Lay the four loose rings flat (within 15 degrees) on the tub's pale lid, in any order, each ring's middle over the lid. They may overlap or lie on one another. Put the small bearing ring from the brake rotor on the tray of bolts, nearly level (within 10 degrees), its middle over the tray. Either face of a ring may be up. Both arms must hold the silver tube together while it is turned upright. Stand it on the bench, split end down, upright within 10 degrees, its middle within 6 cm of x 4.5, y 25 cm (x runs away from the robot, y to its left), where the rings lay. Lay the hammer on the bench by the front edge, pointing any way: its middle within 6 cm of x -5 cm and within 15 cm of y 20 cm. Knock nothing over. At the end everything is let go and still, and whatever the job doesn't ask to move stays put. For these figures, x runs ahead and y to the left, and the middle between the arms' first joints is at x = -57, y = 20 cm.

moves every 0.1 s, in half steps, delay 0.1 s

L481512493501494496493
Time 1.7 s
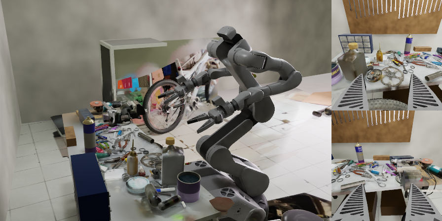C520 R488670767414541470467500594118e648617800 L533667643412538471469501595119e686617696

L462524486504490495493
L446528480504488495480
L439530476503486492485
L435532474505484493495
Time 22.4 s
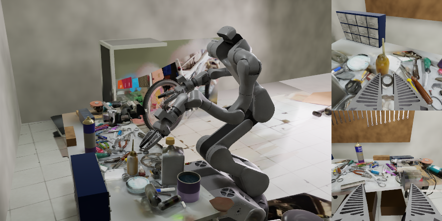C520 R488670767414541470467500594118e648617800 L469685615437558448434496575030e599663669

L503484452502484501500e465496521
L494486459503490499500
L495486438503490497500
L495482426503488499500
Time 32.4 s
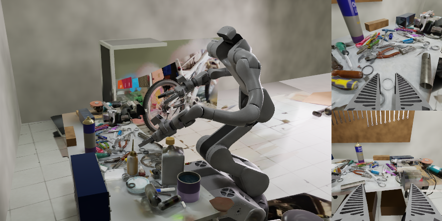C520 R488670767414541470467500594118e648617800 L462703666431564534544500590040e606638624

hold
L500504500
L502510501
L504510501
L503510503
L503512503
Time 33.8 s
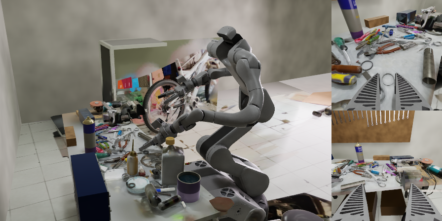C520 R488670767414541470467500594118e648617800 L463709665431564534544500590040e606639625

L499504502
L501504504
L499504504
L499504504
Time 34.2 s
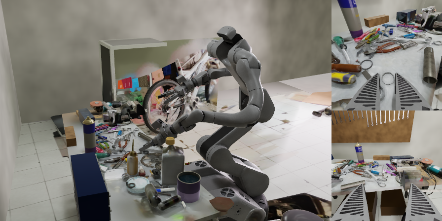C520 R488670767414541470467500594118e648617800 L463710665431564534544500590040e606640625

L500500500
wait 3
L500502500
hold
L500502500500500500492
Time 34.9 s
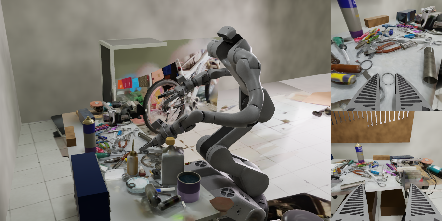C520 R488670767414541470467500594118e648617800 L463710665431564534544500590040e606640625

L500502500500500500492
L501502503500500500484
L501502503500500500485
L501502503500500500488
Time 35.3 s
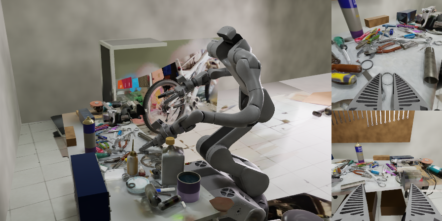C520 R488670767414541470467500594118e648617800 L463710665431564534544501590028e606640625

L501502503500500500490
L501502503500500500492
L501502503500500500492
hold
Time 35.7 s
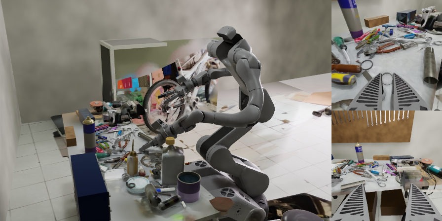C520 R488670767414541470467500594118e648617800 L463710665431564534544501590027e607640625

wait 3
L500480500502498505490
L500458500506496513490
L500438487508488518490
L506436479510484521490
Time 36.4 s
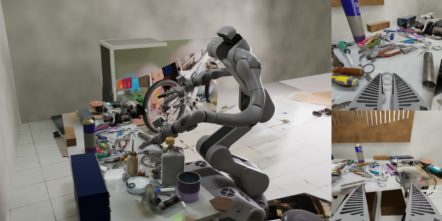C520 R488670767414541470467500594118e648617800 L462704664426559533541501591027e611640626

L512454468506474513490
L515472459501466503490
L517484453501464498490
L515484446501464498490
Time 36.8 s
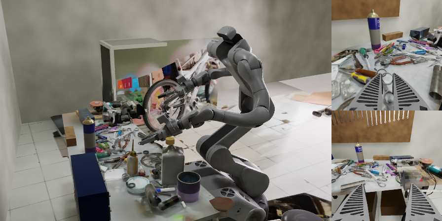C520 R488670767414541470467500594118e648617800 L464693653416552515518502598027e621645631

L514486443501464498490
L512482443501464498490
L512482443503464499490
L510480442503464499490
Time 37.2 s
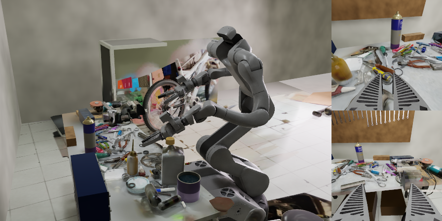C520 R488670767414541470467500594118e648617800 L467691641415553495495502600027e623651638

L512480438500464500490
L509476435500464500490e474536559
L503482456500478500490e479524539
L501480458502476501490
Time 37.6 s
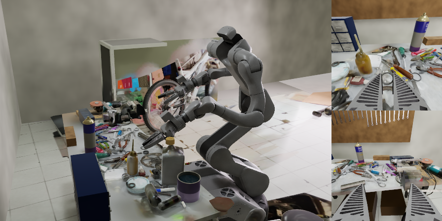C520 R488670767414541470467500594118e648617800 L469688629420554475471502596027e620657648

L505476434500466500490
L501482458499478502490
L497484461499478502490
L501482439498468499490
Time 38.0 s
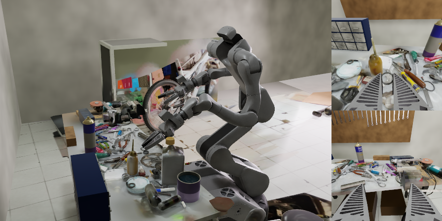C520 R488670767414541470467500594118e648617800 L471685618426554459453503588027e612661656

L496478435500464500490
L495478438500464500490
L489480436506470500490
L484478432513478500490
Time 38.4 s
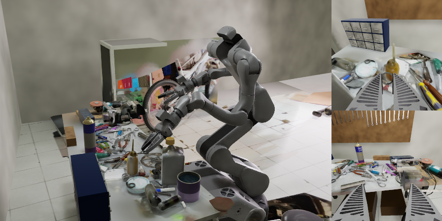C520 R488670767414541470467500594118e648617800 L471683606438555444435504576027e601662662

L486480440513484498490
L479480446515488499490
L475482440518488498490
L471480434518488498490
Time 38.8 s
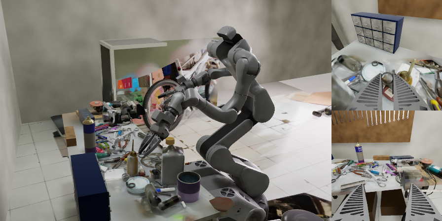C520 R488670767414541470467500594118e648617800 L469681590447563443425497566027e586658662

L475480463511494500490
L475482463511494500490e444470490
L476492444516490497490e433456480
L465486438518488498490
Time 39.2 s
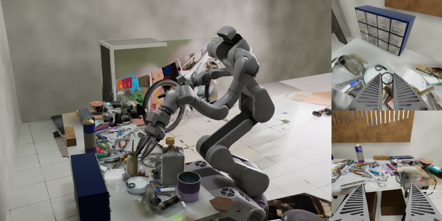C520 R488670767414541470467500594118e648617800 L466680582451569446421493561027e576652659

L473484463508494501490
L478504466505502498490
L478534456511506493490
L480526455511504493490
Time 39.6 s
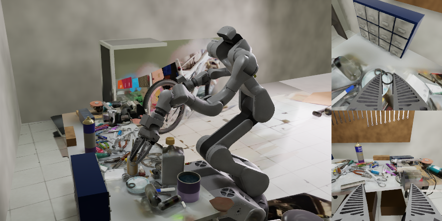C520 R488670767414541470467500594118e648617800 L461682574454574451420490560027e567645652

L485526471506508496490
L488536487501512496490
L496540488502510494490
L500536489501508496490
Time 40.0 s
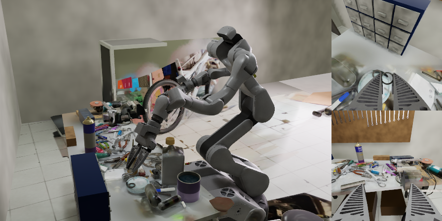C520 R488670767414541470467500594118e648617800 L457692570455579459425491565027e567638642

L497522490501508498490
L499512491
L501510492501502498490
L495508496
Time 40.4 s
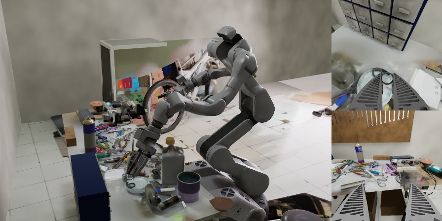C520 R488670767414541470467500594118e648617800 L457696570454580461428492568027e569637638

L495508496500502500490e510488478
L495506496500504500490e513488475
L509510482
L503510491500502500490
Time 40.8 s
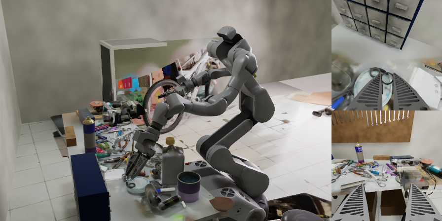C520 R488670767414541470467500594118e648617800 L456698569454580463429492570027e570635635

L499510497
L499506496501502498490
Le502492490
L498494495
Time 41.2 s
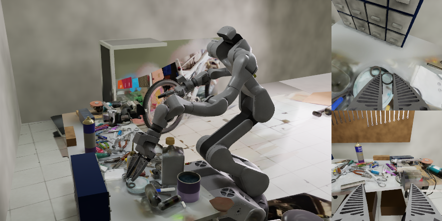C520 R488670767414541470467500594118e648617800 L456700570454581464431492572027e570634634

L500494494
L498496495
L497496497
L499496497
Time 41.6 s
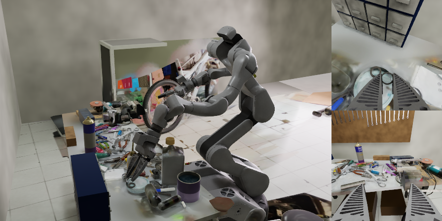C520 R488670767414541470467500594118e648617800 L456700569454581464431492572027e570633633

hold
hold
hold
hold
L500500500499500502514
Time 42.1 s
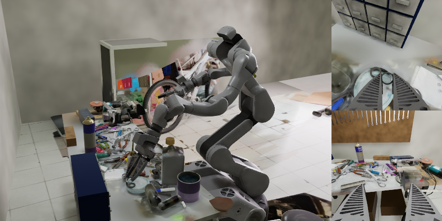C520 R488670767414541470467500594118e648617800 L456700569454581464431492572027e570633633

L500500500499500502513
L502504501500500500509
hold
hold
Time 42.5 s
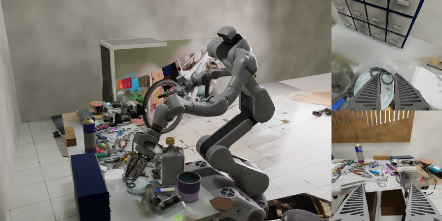C520 R488670767414541470467500594118e648617800 L456700569454581464431492571037e571634633

hold
L498476499495498502500
L499454497492496504500
L502430505487494506500
L505410508481494510500
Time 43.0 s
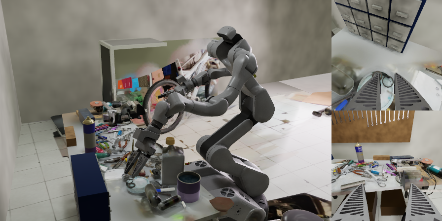C520 R488670767414541470467500594118e648617800 L456690567453577457428494569037e572638637

L521422542482492515500
L539444568482490515500
L545484582488492510500
L543510575493492508500
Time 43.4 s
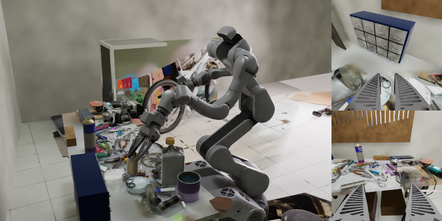C520 R488670767414541470467500594118e648617800 L461676575448566445425496566037e576648647

L544516567495492507500
L528514540
L524514541496496505500
L526510556493492508500
